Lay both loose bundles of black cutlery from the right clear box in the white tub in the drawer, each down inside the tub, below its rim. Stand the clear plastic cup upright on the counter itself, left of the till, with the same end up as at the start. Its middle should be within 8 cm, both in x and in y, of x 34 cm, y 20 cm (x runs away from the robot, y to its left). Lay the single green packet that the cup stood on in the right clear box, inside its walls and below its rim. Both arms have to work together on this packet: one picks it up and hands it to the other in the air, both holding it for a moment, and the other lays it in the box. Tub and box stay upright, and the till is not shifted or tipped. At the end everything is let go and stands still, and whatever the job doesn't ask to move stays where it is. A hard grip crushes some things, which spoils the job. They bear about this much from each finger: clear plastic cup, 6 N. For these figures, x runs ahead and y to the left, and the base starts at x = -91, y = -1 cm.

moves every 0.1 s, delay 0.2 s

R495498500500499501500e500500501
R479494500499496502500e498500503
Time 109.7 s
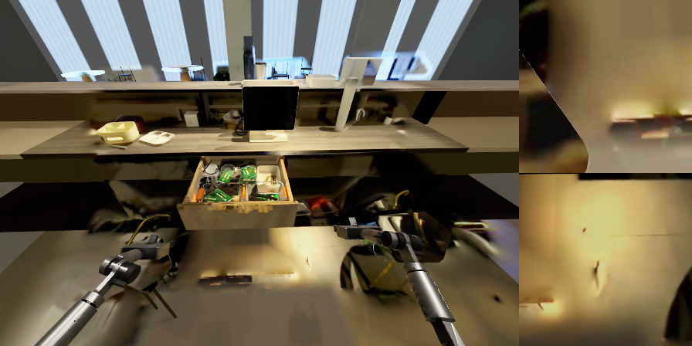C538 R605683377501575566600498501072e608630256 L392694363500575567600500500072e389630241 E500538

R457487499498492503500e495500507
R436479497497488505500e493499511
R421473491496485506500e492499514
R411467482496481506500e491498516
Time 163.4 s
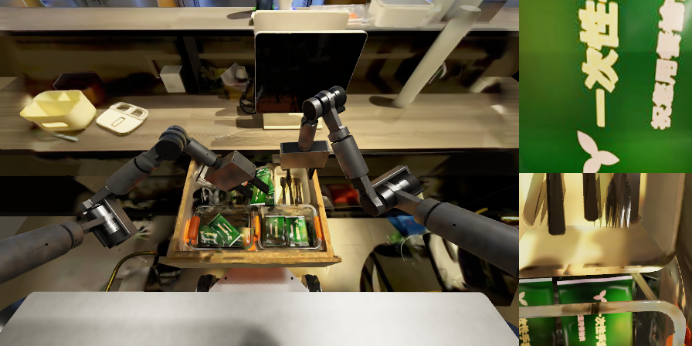C558 R540645338509600501600491499072e576606295 L505631316578560485561421501063e394614289 E500557

L488455526496482475500e484515461
L481464526497483480500e486512466
L482474521498488486500e490507475
L488486512499493492500e494504485
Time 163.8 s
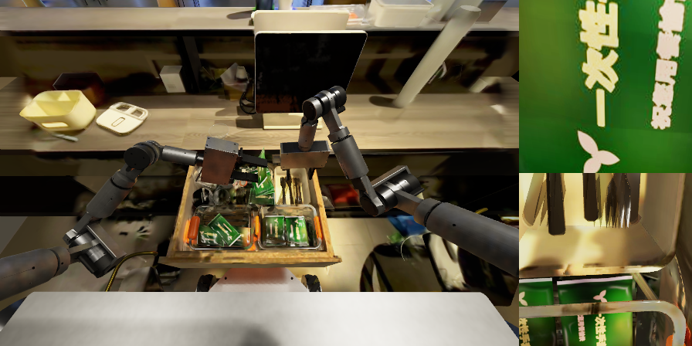C558 R540645338509600501600491499072e576606295 L503613325596529502528405516063e389620275 E500557

L495495505500497497500e497502493
hold
hold
hold
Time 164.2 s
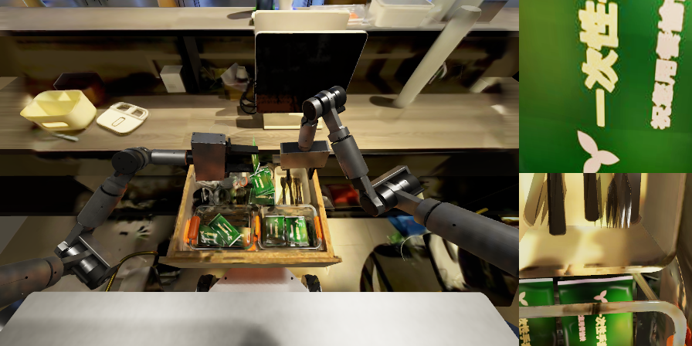C558 R540645338509600501600491499072e576606295 L499607329598519510517403519063e386622269 E500557

hold
R498501499499500501500e500501500
R493502496497499505500e501502499
R487504491493497510500e503503497
R481504487490496515500e505504496
R476501485489497520500e506506495
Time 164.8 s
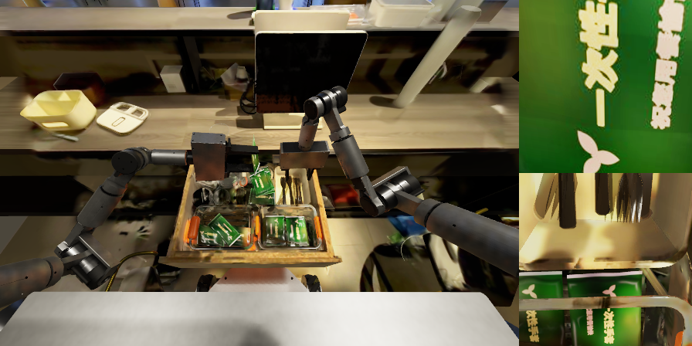C558 R536645336501600496600499502072e577606294 L499607329598519510517403519063e386622269 E500557

R473497484488497524500e507507494
R471490485488497528500e508507494
R471481490488499531500e509507494
R474474495489501532500e509506494
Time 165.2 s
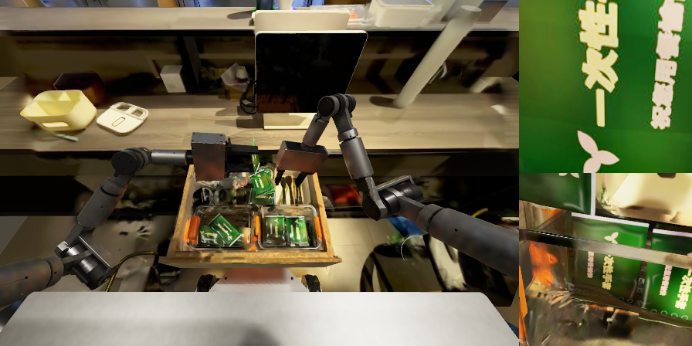C558 R526644330472594481595530506072e579608292 L499607329598519510517403519063e386622269 E500557

R478466501491503533500e509507493
R486460508493505533500e510507493
R494456515494507533500e510506493
R502457519496508531500e510506493
